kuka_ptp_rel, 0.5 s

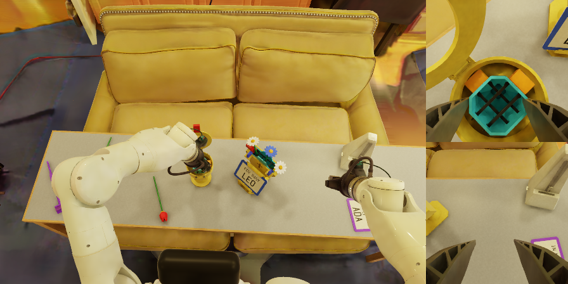R joints -67 37 56 -117 123 40 -6, 386 -434 469, 50 -1 -87, -2 -100 0, 44. L joints -37 -76 58 -92 -140 37 3, 485 47 357, 18 -17 -97, -62 -78 2, 62. Camera 12 -34 1450, 46 2 -89, 4 -100 -1

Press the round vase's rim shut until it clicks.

R: GRIP(44.4)
L: PTP_REL {A1 -0.93, A2 0.05, A3 -0.20, A4 -0.08, A5 0.00, A6 0.98, A7 -0.30}
L: GRIP(77.0)
